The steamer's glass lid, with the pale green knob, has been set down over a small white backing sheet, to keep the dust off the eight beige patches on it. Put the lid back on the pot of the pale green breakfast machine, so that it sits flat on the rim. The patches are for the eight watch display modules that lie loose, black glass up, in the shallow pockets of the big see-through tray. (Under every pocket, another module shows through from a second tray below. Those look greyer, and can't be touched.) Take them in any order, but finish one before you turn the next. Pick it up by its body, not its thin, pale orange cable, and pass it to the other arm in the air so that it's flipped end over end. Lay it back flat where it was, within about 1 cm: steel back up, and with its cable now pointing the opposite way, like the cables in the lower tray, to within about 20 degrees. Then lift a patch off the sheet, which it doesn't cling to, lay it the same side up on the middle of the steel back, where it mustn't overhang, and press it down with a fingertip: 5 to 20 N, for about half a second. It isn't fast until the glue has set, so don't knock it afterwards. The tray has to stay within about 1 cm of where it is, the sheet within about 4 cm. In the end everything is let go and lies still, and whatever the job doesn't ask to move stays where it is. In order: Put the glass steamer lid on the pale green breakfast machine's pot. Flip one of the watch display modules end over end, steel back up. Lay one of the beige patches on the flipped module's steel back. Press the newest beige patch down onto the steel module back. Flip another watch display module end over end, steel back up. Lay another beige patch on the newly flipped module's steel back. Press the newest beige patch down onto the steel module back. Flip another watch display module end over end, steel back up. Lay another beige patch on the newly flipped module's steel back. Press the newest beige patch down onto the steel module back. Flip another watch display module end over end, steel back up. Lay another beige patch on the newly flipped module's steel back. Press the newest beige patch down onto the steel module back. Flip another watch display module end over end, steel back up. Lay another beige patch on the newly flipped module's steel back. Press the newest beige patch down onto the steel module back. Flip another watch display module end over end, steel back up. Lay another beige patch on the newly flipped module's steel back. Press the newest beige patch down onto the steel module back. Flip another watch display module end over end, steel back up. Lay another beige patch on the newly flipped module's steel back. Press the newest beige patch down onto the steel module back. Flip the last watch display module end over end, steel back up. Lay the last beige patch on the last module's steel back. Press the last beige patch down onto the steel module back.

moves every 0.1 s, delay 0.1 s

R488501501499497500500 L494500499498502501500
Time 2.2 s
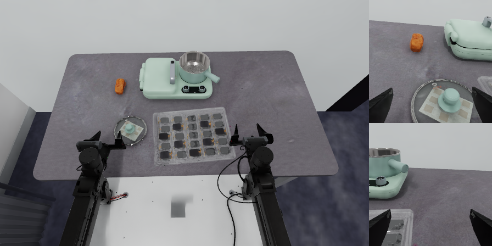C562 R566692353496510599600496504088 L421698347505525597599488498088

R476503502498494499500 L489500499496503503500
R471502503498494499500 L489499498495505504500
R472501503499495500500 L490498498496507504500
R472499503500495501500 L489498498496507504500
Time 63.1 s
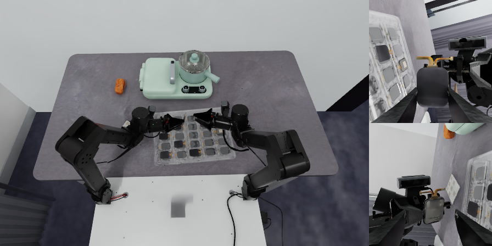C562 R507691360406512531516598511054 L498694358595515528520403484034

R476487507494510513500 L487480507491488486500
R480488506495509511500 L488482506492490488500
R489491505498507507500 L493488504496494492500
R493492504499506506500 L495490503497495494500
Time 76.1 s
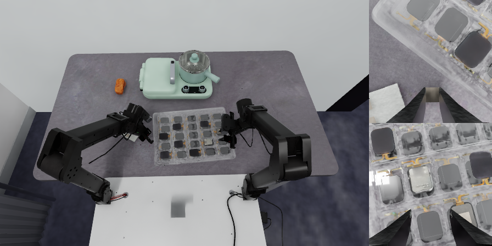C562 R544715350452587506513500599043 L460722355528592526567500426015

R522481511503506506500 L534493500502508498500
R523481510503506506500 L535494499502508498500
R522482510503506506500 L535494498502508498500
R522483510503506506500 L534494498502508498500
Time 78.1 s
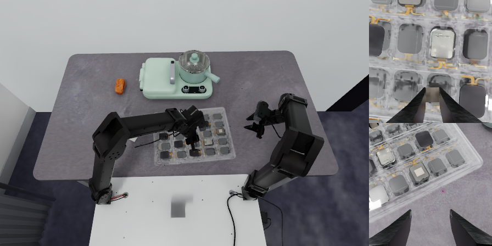C562 R569702359443579522537500593043 L515720348538592509519501402015

L515496498500503498500
L516496498500504498500
L514497498500504498500
L513497498500503498500
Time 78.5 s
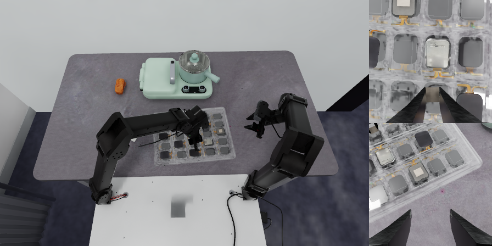C562 R569702359443579522537500593043 L518719347538592507516501401015

L514496498499503497500
L514496498499503497500
L511497499500502498500
L508497498
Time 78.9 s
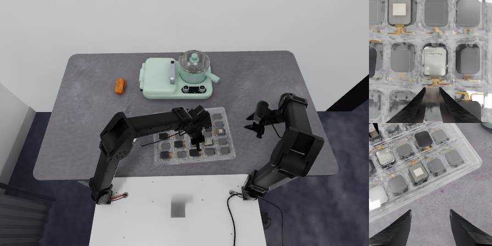C562 R569702359443579522537500593043 L521719347539592506514501401015

L506497499
L506497501
L506497501
L505497501
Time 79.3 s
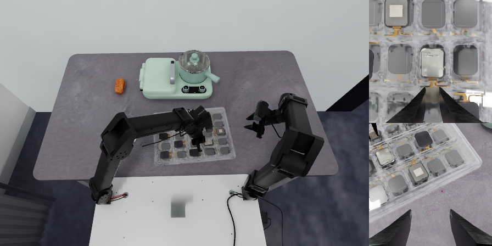C562 R569702359443579522537500593043 L522719347539592506513501401015

L504497501
L504498500
L503499500
hold
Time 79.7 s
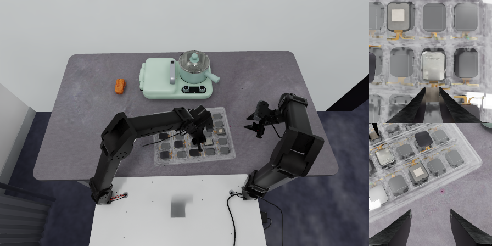C562 R569702359443579522537500593043 L523719347540591506513501401015

hold
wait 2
L508504501
L514507501500501499500
L511506499
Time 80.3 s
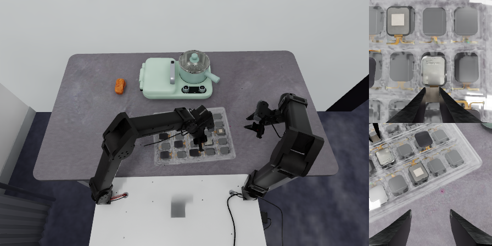C562 R569702359443579522537500593043 L525720347541591506512501401015

L509505500
L509505501
L508506501
L506505500
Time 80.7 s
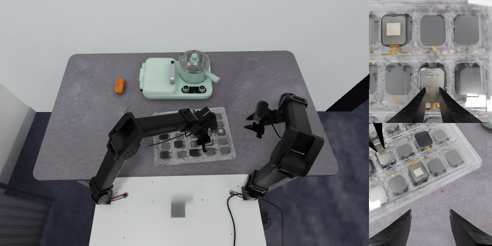C562 R569702359443579522537500593043 L529723347541591505512500401015

L505505501
L503507501
L501508501
L501506500
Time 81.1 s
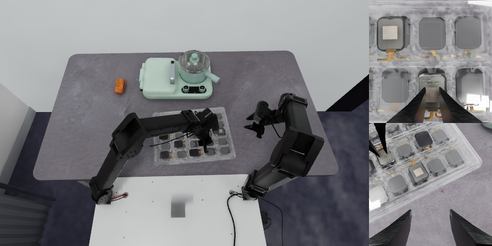C562 R569702359443579522537500593043 L530724347542591505512501401015

L499504500
L499503500
L499502500
L498502500
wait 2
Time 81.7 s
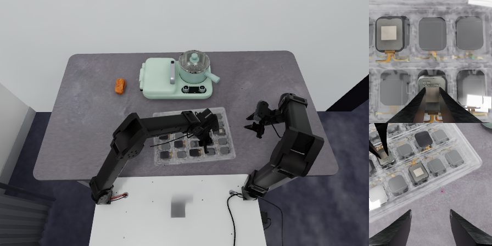C562 R569702359443579522537500593043 L530726347541591505512500401015

hold
hold
L500500500500501501514
L500500500500501501509
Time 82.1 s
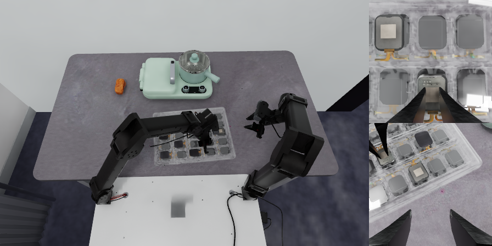C562 R569702359443579522537500593043 L530726347541591505512501401017

hold
hold
hold
hold
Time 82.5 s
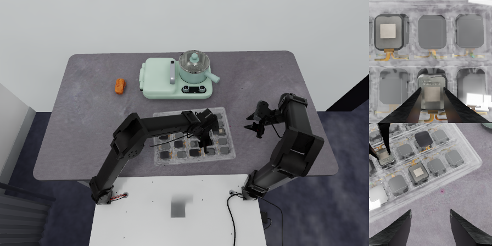C562 R569702359443579522537500593043 L530726347541591505511501401024

L500496500
L500492500
L499493506507500500500
L498495512514500501500
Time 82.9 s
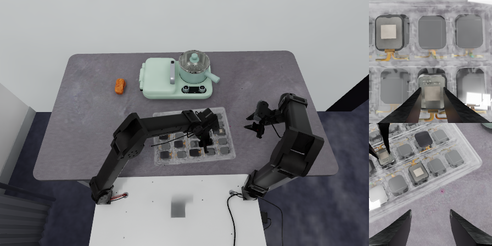C562 R569702359443579522537500593043 L530725348540592507511503401024

L500499510511500500500
L501502506506500499500
L497509501501500501500
L494514498499500503500
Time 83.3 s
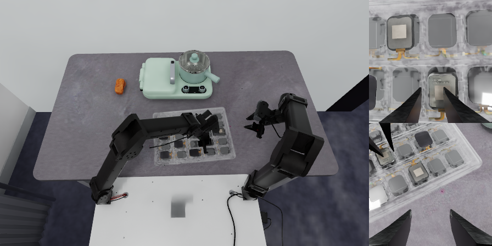C562 R569702359443579522537500593043 L529726350538591515510512401024

L493516497498499504500
L491519496497499505500
L491519496497499505500
L491518496497499505500
L491517496498499505500
L491517496498499505500
